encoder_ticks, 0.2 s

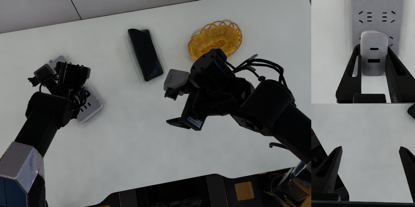R joints 41 110 -118 66 21 -12, 258 -32 223, 16 56 -81, 86 -49 -17, 77. L joints -22 111 -84 46 21 -49, 359 251 86, 37 21 -91, 50 -87 0, 28. Camera 147 35 857, 19 -3 -98, -16 -99 0
2510,3304,707,2802,2282,1915,77,1802,3310,1091,2577,2282,1495,28

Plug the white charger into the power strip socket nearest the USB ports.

2510,3304,707,2802,2282,1915,78,1804,3312,1100,2564,2283,1492,15
